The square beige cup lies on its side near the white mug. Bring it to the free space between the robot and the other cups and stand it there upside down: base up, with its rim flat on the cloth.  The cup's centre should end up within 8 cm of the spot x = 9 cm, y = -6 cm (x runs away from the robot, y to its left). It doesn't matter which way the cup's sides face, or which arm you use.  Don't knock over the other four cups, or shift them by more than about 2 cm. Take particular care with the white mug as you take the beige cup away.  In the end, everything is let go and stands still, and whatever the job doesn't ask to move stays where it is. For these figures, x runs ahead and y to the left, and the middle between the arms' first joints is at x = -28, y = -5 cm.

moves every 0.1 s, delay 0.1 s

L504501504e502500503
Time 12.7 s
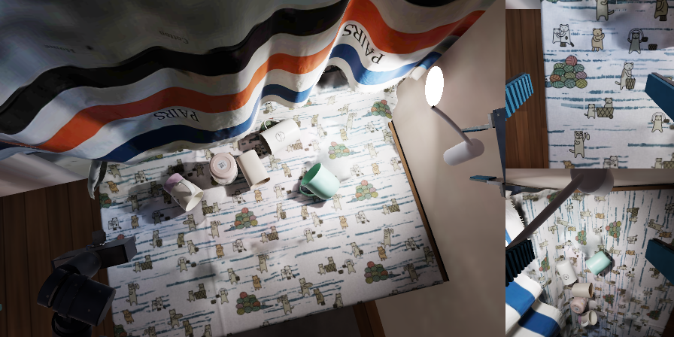C576 R610656296494596528521529407091e597567210 L408726253493596526597501523092e402704191

R501502497 L518503514500500497500e507499510
R501502497 L535504527500500494500e514497521
R501502498 L550503537500500492500e521493530
L564500544500501492500e526489537
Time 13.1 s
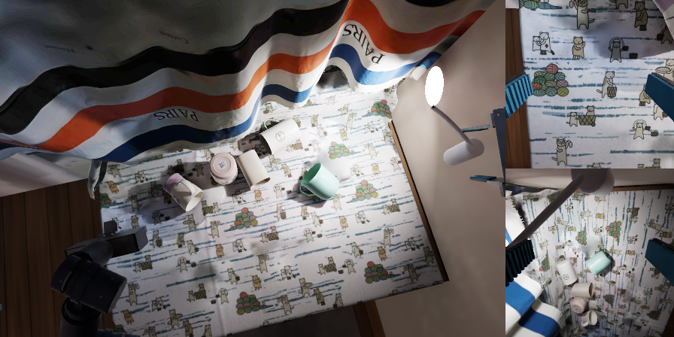C576 R610656296494596528521529407091e597567210 L417727261497596526597497524092e406702197

L575496548500502493500e531484542
L583491547501502493500e535478543
L585486543501502495500e538473542
L584483538502501498500e540468540
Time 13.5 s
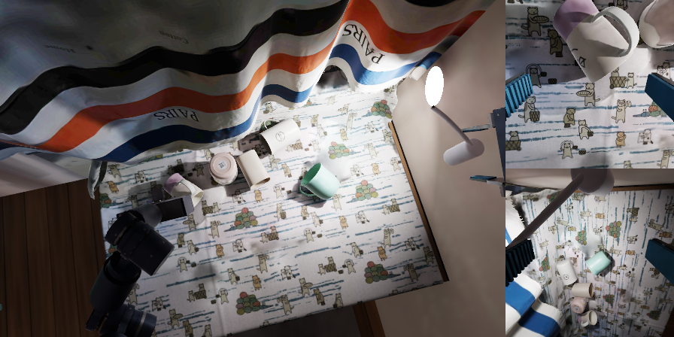C576 R610656296494596528521529407091e597567210 L450725281507596527597487522092e420695214

L581480533503501499500e539465535
L572480526504501500500e537465529
L561480520505500502500e533467522
L548483515504500502500e528470516
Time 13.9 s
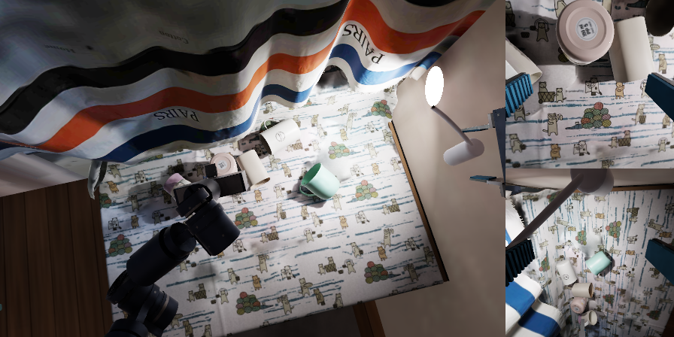C576 R610656296494596528521529406091e597567210 L482716295507594532597486521092e435681228

L534487510503500501500e521478511
L520493505e513487505
L509498501e505495502
L503501500
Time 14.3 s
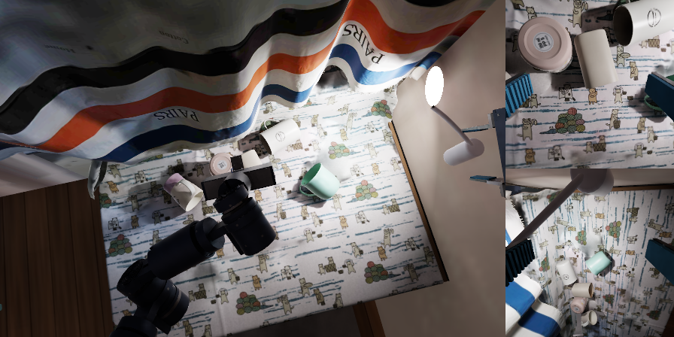C576 R610656296494596528521529406091e597567210 L495711299505593537597487521092e444672233

L501502500
L501502499
L501502499
L501502499
hold
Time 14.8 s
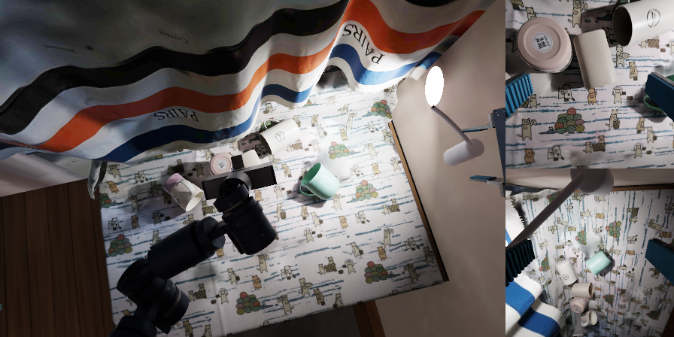C576 R610656296494596528521529406091e597567210 L495711299505593536597487521092e444672233

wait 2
L503508500500497500500e504502499
L510526502499491500500e512507496
L517543502499487500500e520510493
L519551500500485501500e523512491
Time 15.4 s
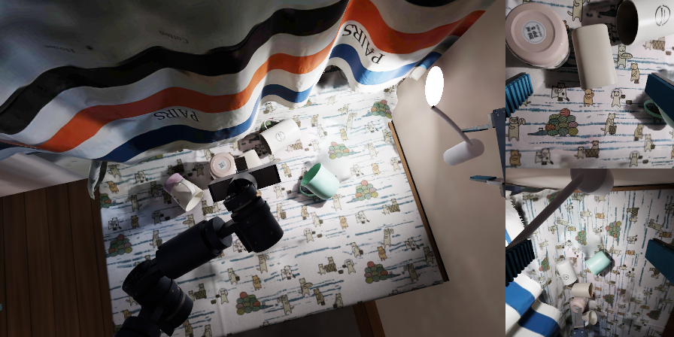C576 R610656296494596528521529406091e597567210 L498719300502593536594486530092e447673232

L517546499501487501500e521510491
L512529499501492500500e513507494
L505511499e505503497
hold
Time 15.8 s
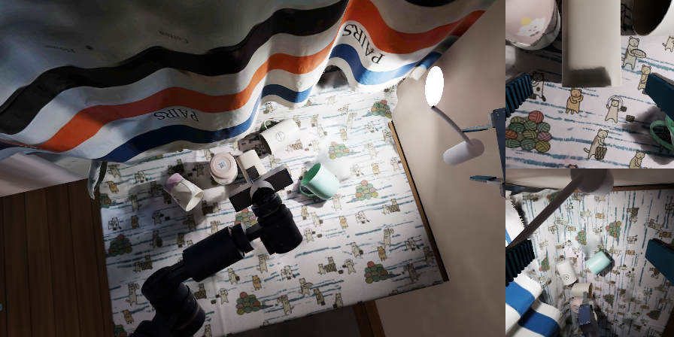C576 R610656296494596528521529406091e597567210 L504735299495593536588487545092e455677229

hold
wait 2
L500504502
L499508505
L499510505
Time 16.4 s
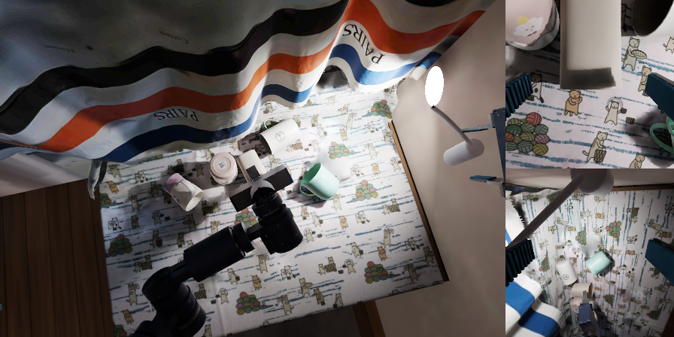C576 R610656296494596528521529406091e597567210 L504737300495593536588487545092e455678228

L500511504e511510491
L500511504e513512489
L502512502
L501512502
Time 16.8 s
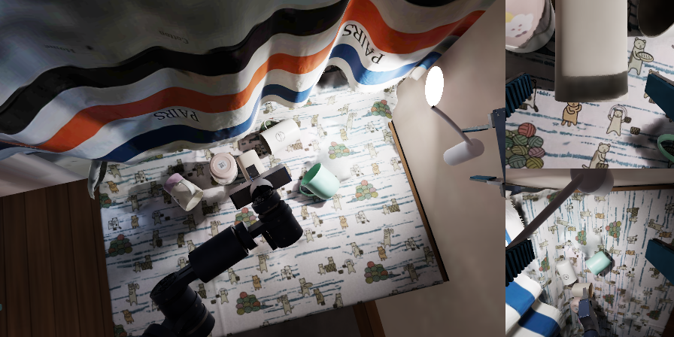C576 R610656296494596528521529406091e597567210 L504741302495593536588487545092e458680226

L501511503
L500511503
L500510503e506504495
L501507502e507504495
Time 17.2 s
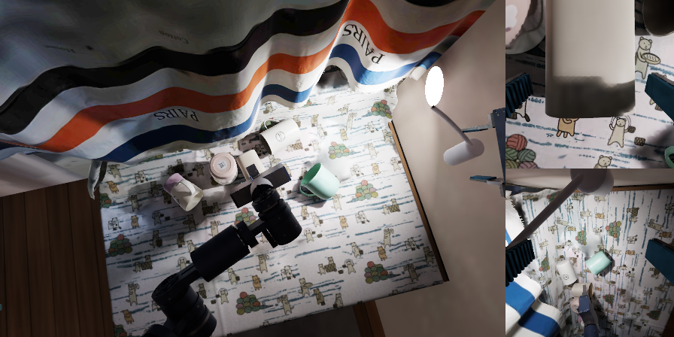C576 R610656296494596528521529406091e597567210 L504746304495593536588487545092e459680226

L501506501500500500495
L500507501500500500495
L500507501
L501504501
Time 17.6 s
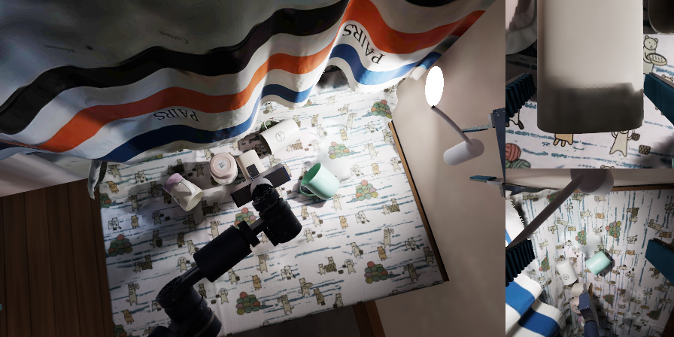C576 R610656296494596528521529406091e597567210 L504749304495593536588487545088e461681224

L501503501500500500492
L500504502500500500492
L500503501500500500460
L500501500500500500460
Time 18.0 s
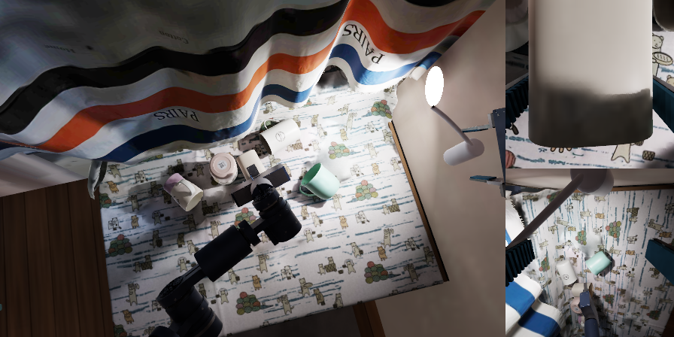C576 R610656296494596528521529406091e597567210 L504751305495593536588487545071e462681224

L500500500500500500460
L500500500500500500460
L500500500500500500460
L500495499
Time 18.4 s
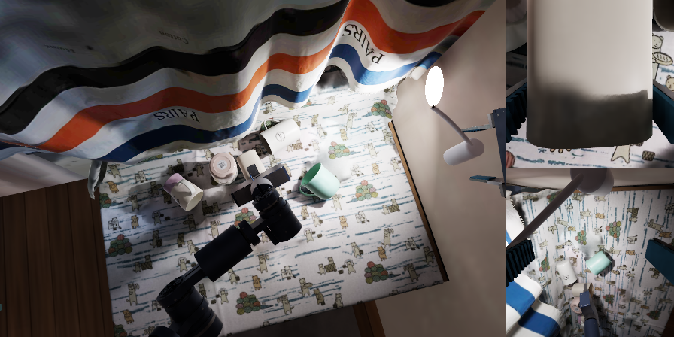C576 R610656296494596528521529406091e597567210 L504751305495593536588487545071e462681224

L500490499
L501488498
L502488496
L502493497
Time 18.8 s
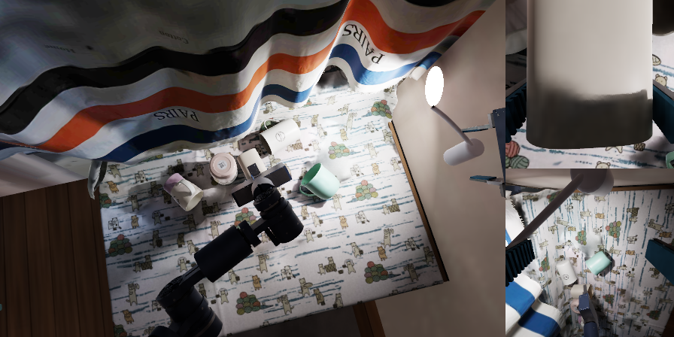C576 R610656296494596528521529406091e597567210 L505746304496593537588486545071e462681225

hold
hold
hold
L500501499500501500490e499502499
L501502495500503500490e497507496
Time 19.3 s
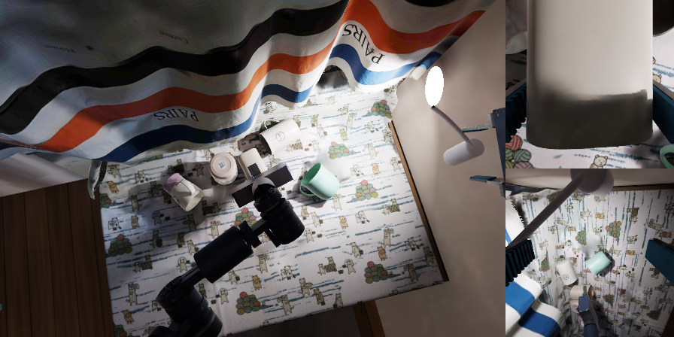C576 R610656296494596528521529406091e597567210 L505745304496593537588486545071e461681224

L501503490500505501490e496513493
L501504484500508501490e494519489
L501505479500510501490e492524485
L498506475500510501490e491527481
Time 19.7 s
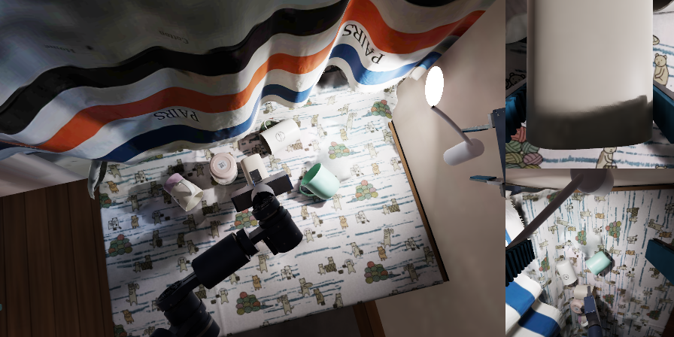C576 R610656296494596528521529406091e597567210 L506746298499593537592487536071e459687221

L497505470500510501490e491529477
L495504466500511501490e491530473
L492503464500511500490e490530470
L489503461500510500490e490529467
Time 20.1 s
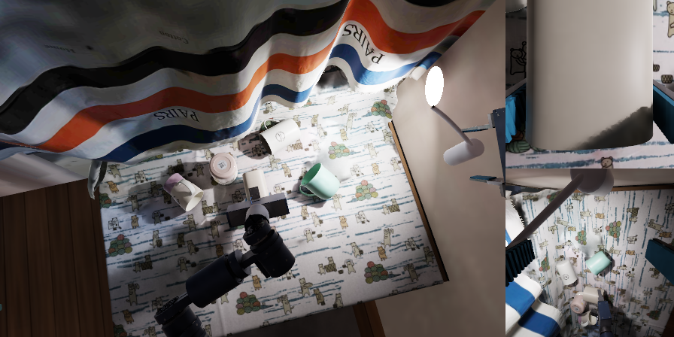C576 R610656296494596528521529406091e597567210 L504747285504593537597488520071e456699210

L487502459500509500490e491527465
L485500459499508500490e491524465
L484500460499507499490e492520466
L484499463499506499490e492517467
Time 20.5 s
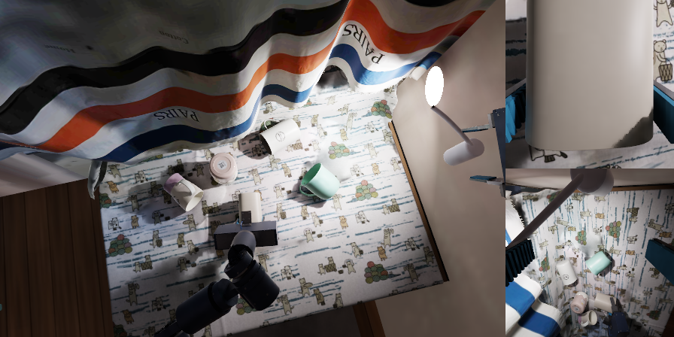C576 R610656296494596528521529406091e597567210 L499747268509593536599488506071e452710196

L485499467499505499490e494513472
L487499473499504499490e495510476
L490500479499503499490e497507482
L494500488e498504489
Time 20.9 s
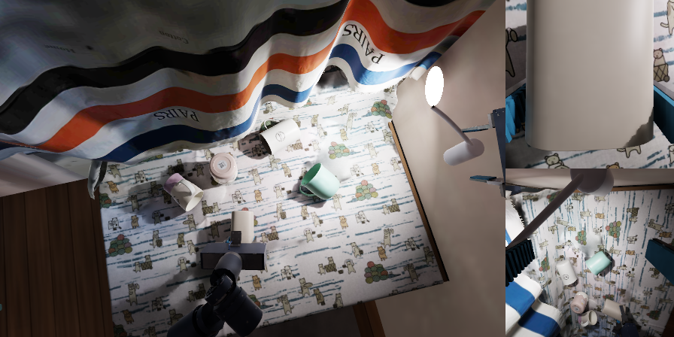C576 R610656296494596528521529406091e597567210 L493746255513593535599486499071e449715185

L497500496e499501497
hold
hold
hold
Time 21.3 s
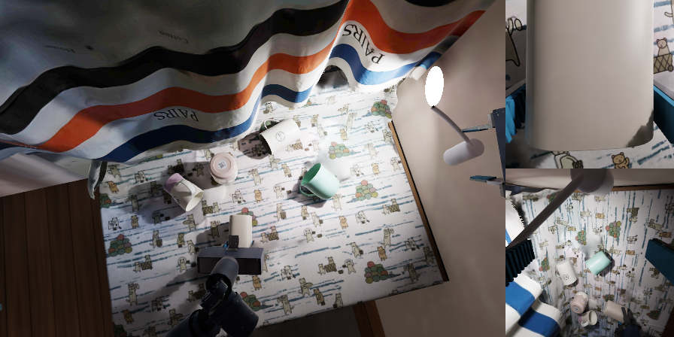C576 R610656296494596528521529406091e597567210 L492746253514593534599486499071e449716183

hold
L500505500
L500510500
L500509499e510502487
L500507499e515502486
L501504499
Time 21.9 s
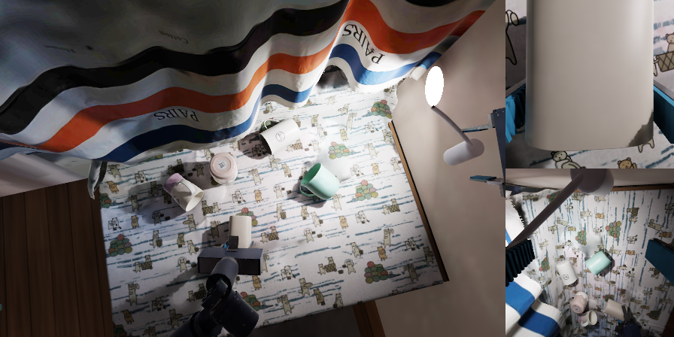C576 R610656296494596528521529406091e597567210 L491750253513593534599487498071e450717180

L500502500
L500502500500500500522
L500501500500500500522e513499492
L500500502496501501515e519495502
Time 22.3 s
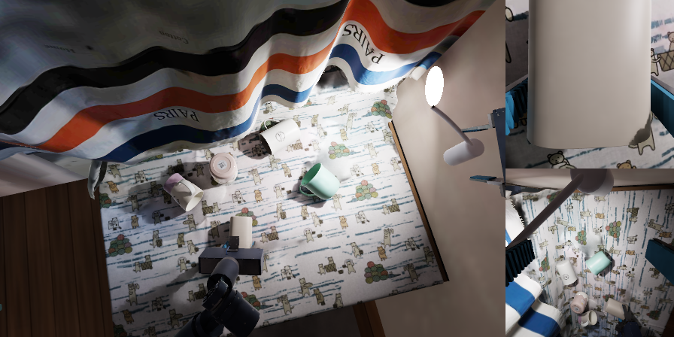C576 R610656296494596528521529406091e597567210 L492751253513593534599486498085e452717179

L501498503492500502500
L500496506490500502500
L500497507487501502500
L500497508486501503500
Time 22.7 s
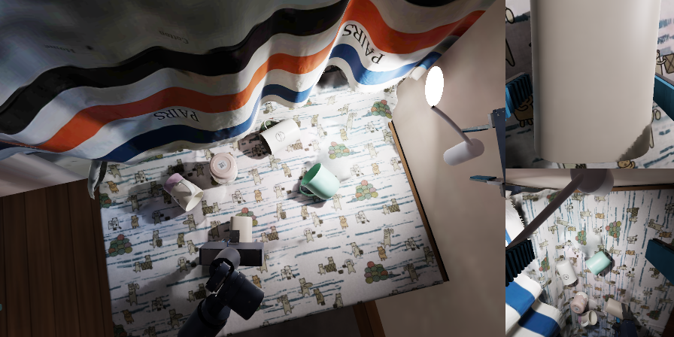C576 R610656296494596528521529406091e597567210 L491751255510597521599489499092e459713186

L501496508486501503500
L501496509485501503500e495476544
L500497509485501504500e489473546
L498498509486502504500
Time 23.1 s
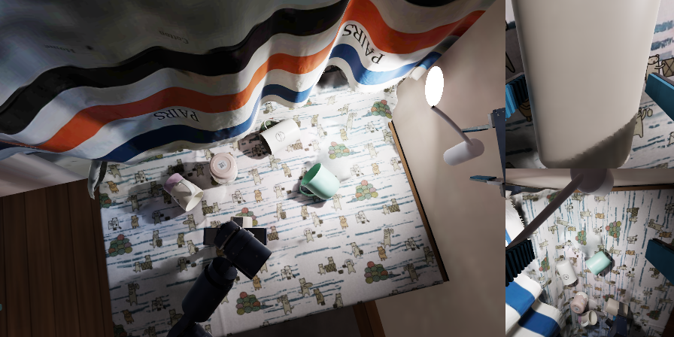C576 R610656296494596528521529406091e597567210 L492750258506600498600494499092e462703203

L500499509485501503500
L500498509485501503500
L501498509486501503500e495452541
L500498506493501502460e493470526
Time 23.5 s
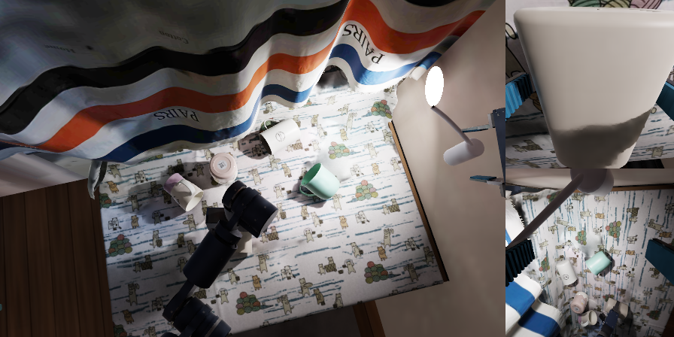C576 R610656296494596528521529406091e597567210 L491750260500597474600500498092e462689218

L499497504499500500460
L500500500500500500460
L500500500500500500460
L500500500500500500460
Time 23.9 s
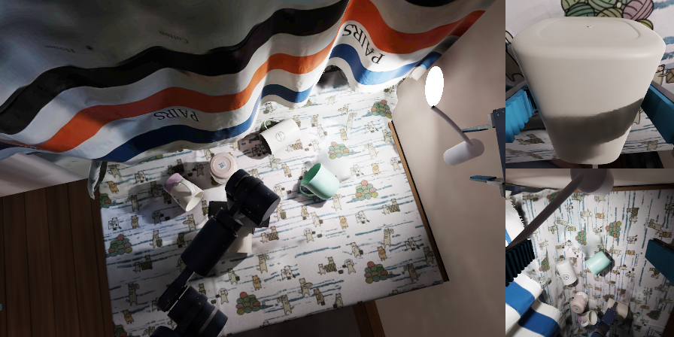C576 R610656296494596528521529406091e597567210 L492750262499596471600500498068e461682223

L500500500500500500460
L502496501503501499490
L505491502506501499490
L507491501506501499490
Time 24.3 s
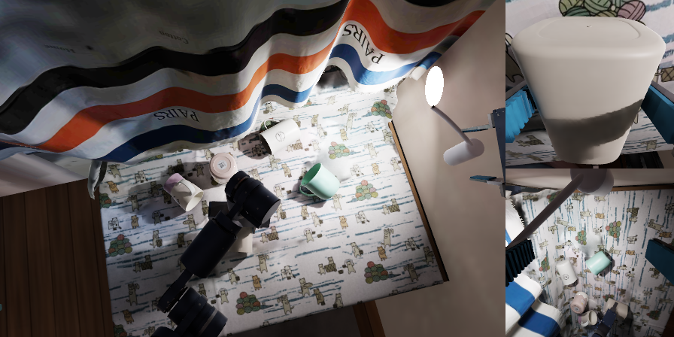C576 R610656296494596528521529406091e597567210 L492748262500597474600499497068e460684222

L508491502506502498490e489506500
L508492503505502498490e486501504
L508493503504501499490
L509493503505501499490
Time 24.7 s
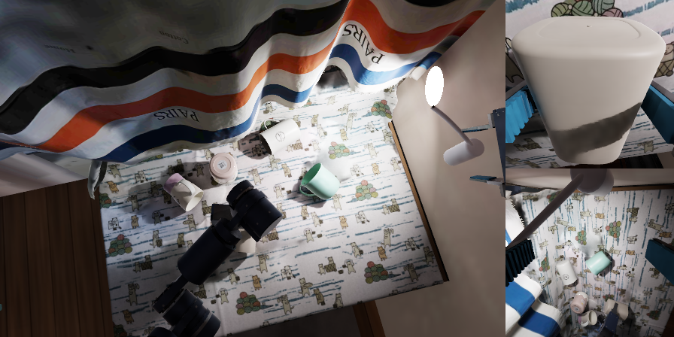C576 R610656296494596528521529406091e597567210 L495745263501598482600498495068e457687222

L510493503506502499490
L510493503506502498490e491501502
L510493504506501498490e489501503
L509493504510502498490
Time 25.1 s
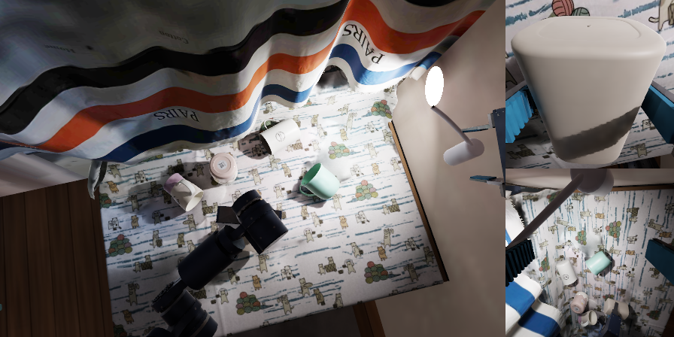C576 R610656296494596528521529406091e597567210 L500741264503600491600496492068e456688221

L510493504513504496490
L510494503515504496490
L509494504516504496490
L510494504516504496490
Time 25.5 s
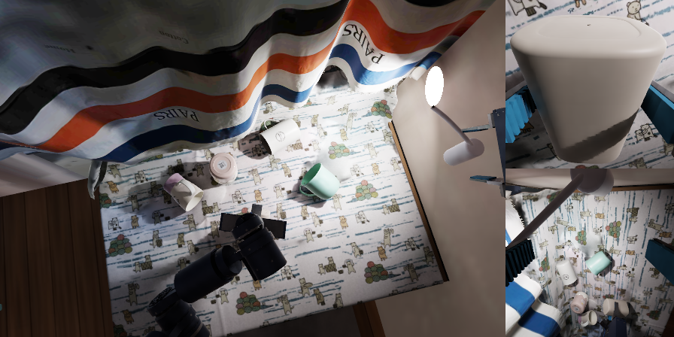C576 R610656296494596528521529406091e597567210 L505737267510598515598492484068e452695216

L510494504517504495490
L507495503517505495490e495525473
L504497502516504496490e498526468
L506498501516503495490
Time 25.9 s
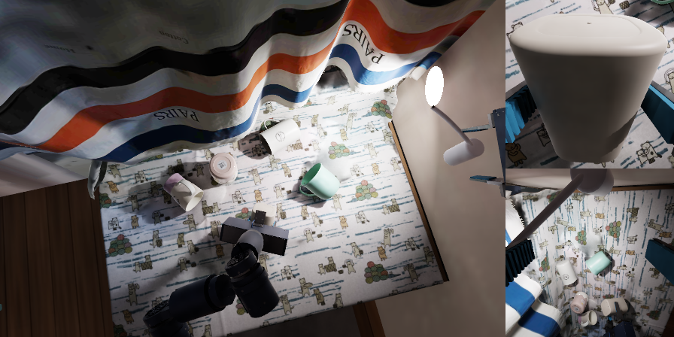C576 R610656296494596528521529406091e597567210 L508735268517592536597491477068e449704207

L505498501516504496490
L505497501516504496490e513526445
L505497501516503495490e509523443
L503499500516503495490
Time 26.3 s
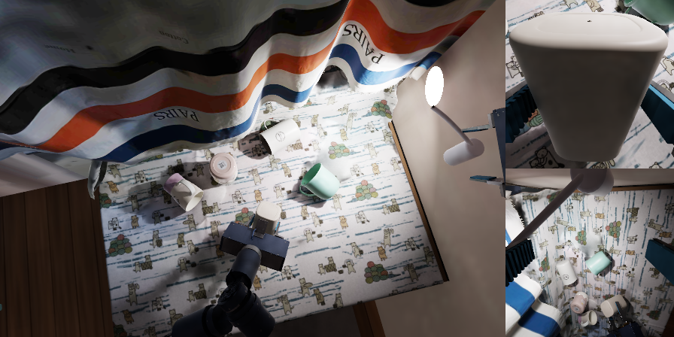C576 R610656296494596528521529406091e597567210 L511733269526578556594492467068e449714188

L501501499516504495490
L500501499516504495490
L500501500516504496490e484507455
L500500500517505496490e489504453
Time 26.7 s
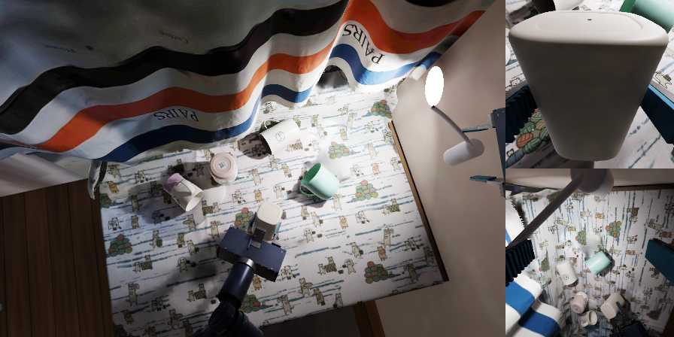C576 R610656296494596528521529406091e597567210 L512733270536560572591494460068e443720169

L500500499516504495490
L500500499514503496490
L500500499512503497490e498498470
L500500499510503498490e505497474
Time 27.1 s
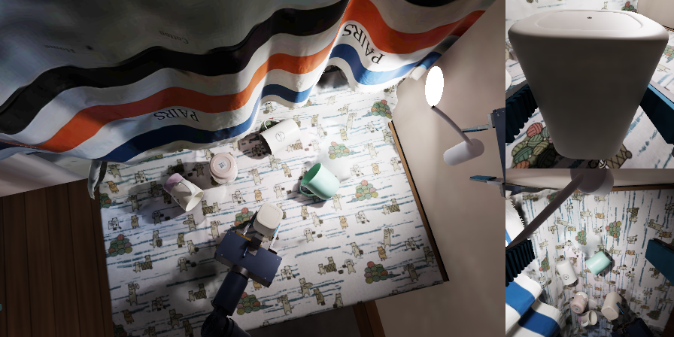C576 R610656296494596528521529406091e597567210 L512732270543539581589498454068e438721154

L501500499508502497490
L500500500504501499490
hold
hold
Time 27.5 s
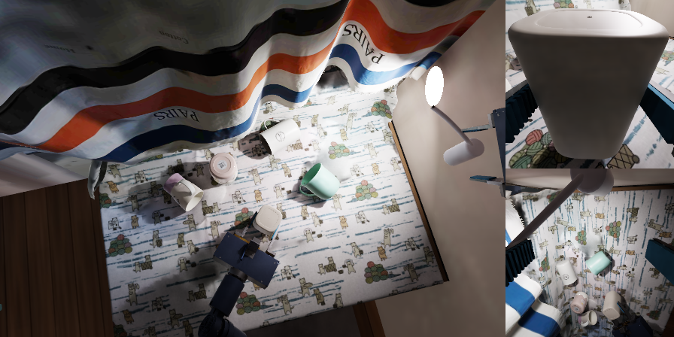C576 R610656296494596528521529406091e597567210 L511732270546531583588501452068e439720146

hold
hold
L504503501500500500505
L508506501
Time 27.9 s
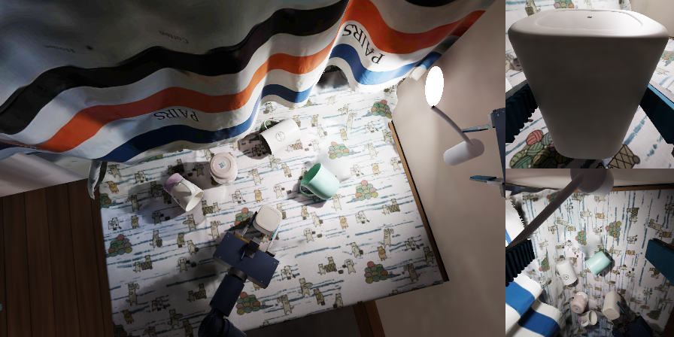C576 R610656296494596528521529406091e597567210 L512733270546530583587501451068e440720147

L509506501
L508507501
L507507501
L506508502
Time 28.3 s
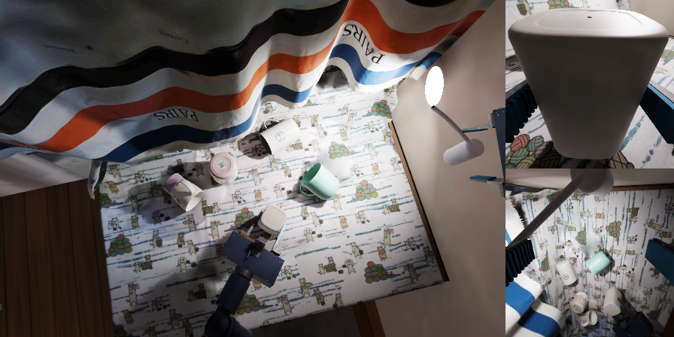C576 R610656296494596528521529406091e597567210 L516735270546530583587501451068e443720146

L505510501
L504510500e513497494
L503510500e512497494
L502510500
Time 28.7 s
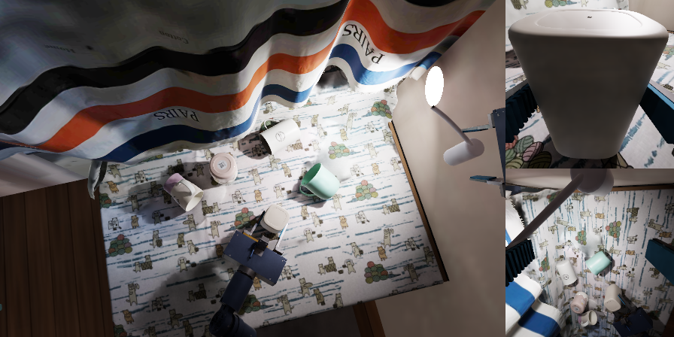C576 R610656296494596528521529406091e597567210 L517739271546530584587501451068e448719145

L501508500
L500505500
L500503500
L500502500
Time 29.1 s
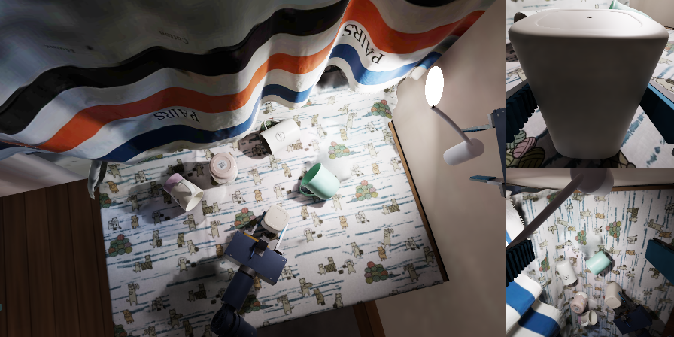C576 R610656296494596528521529406091e597567210 L518742271546530583587501451068e450718144

L500502500500500500525
L500501500500500500525
L499499498500500500510
L497497496
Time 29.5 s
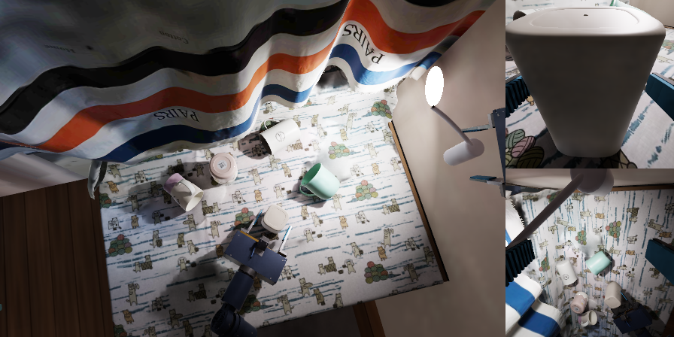C576 R610656296494596528521529406091e597567210 L518743271546530584587501452093e450718143

L496495493
L495494491
L495493491
L496493491
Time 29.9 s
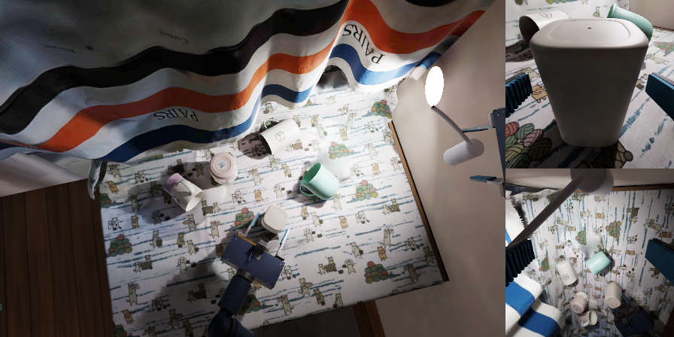C576 R610656296494596528521529406091e597567210 L516740268546530584588501452093e448718141

L496493492
L496492492
L496492492
L496492492
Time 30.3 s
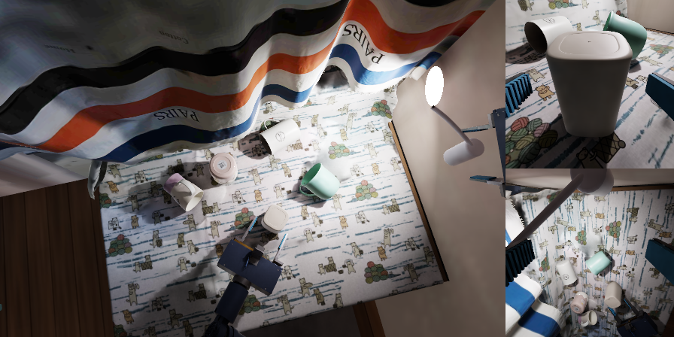C576 R610656296494596528521529406091e597567210 L514736265546530584588501452093e445718138

L496492492
L496492493
L496491493
L496491493e501497492
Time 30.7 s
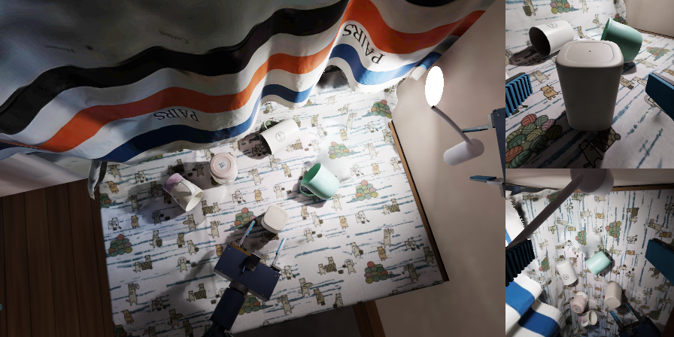C576 R610656296494596528521529406091e597567210 L512732261546530584588501452093e442718136

L496491494e502497491
L497491493
L498494496
hold
